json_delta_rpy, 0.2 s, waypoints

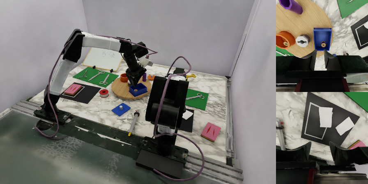R 185 -282 61, 39 16 -91, 40 -92 1, 72. L 335 -29 93, 29 -20 -94, -56 -83 0, 30. Camera -473 -370 673, 75 29 -59, 37 -93 0

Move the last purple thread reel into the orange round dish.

{"right": {"rotation": {"roll": 0.0, "pitch": -0.1, "yaw": 0.1}, "grip": 0.83}, "left": {"position": {"x": -7.5, "y": -5.2, "z": -6.5}, "rotation": {"roll": 0.0, "pitch": -0.5, "yaw": -0.8}, "grip": 0.33}}
